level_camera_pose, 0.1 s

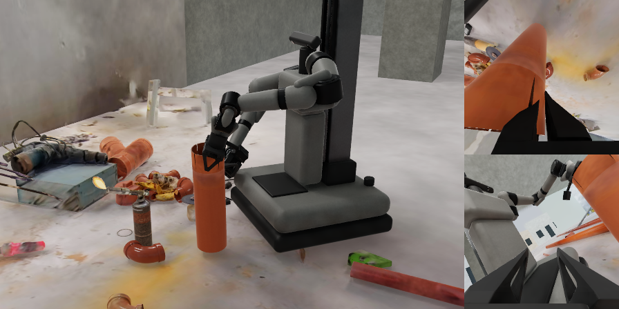R 32 702 1853, 44 -49 -75, -52 54 -66, 50. L -79 609 1543, -32 93 17, -6 16 -99, 6. Camera 974, 0 34 94, 100 0 0
R508676713544451425448554434050 L480652636468593517494516401006

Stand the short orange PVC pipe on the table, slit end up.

L479652636467594512491510401000
